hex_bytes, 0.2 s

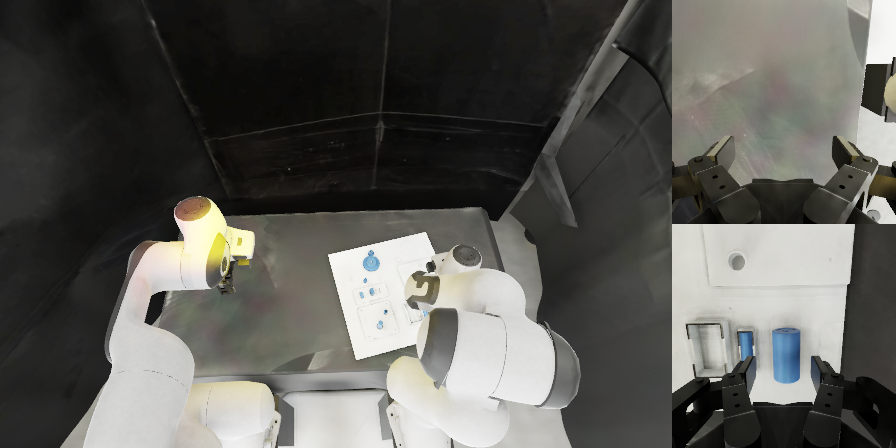R 314 1143 403, 3 100 -1, 97 -2 23, 50. L -297 911 400, -2 100 1, 3 1 -100, 85. Camera 1222, -2 85 52, 100 2 0

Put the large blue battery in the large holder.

80280C83C7FE813800692800800800800800800005
